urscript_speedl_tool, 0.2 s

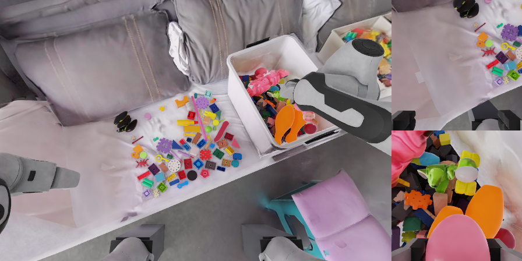R 404 603 339, 1 100 3, 98 0 -21, 51. L -407 527 46, -1 100 1, 100 1 -3, 78. Camera 849, 0 94 35, 100 0 0

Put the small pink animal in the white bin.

speedl(in_tool([0.001, 0.001, 0.037, 0.00, 0.00, 0.00]), a=5) # right
rq_move(222) # right
speedl(in_tool([0.000, 0.000, 0.000, 0.00, 0.00, 0.00]), a=5) # left
rq_move(0) # left
